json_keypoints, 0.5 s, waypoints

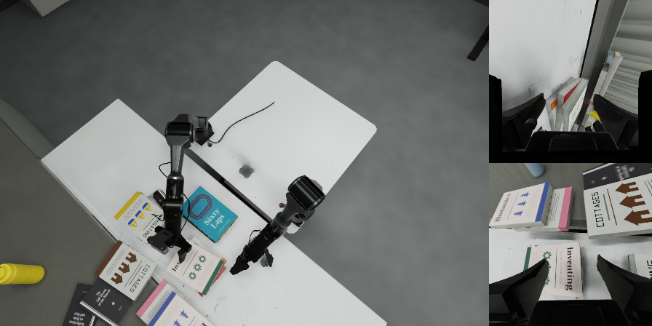R 455 42 141, 56 31 -77, 20 -95 -23, 85. L 327 246 71, 88 -13 -46, 48 10 87, 84. Camera 338 294 1181, -29 -26 -92, -66 75 0
{"right": {"points": [387.5, 5.0, 232.6, 444.4, 91.6, 152.6, 465.9, -8.3, 128.5]}, "left": {"points": [222.4, 262.0, 126.7, 352.3, 251.4, 116.2, 302.7, 241.0, 25.7]}}

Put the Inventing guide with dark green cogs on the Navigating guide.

{"right": {"points": [387.9, 14.0, 194.1, 440.9, 103.9, 114.5, 460.0, 3.3, 84.9]}, "left": {"points": [222.5, 262.0, 126.8, 352.5, 251.5, 116.7, 302.8, 241.0, 25.7]}}
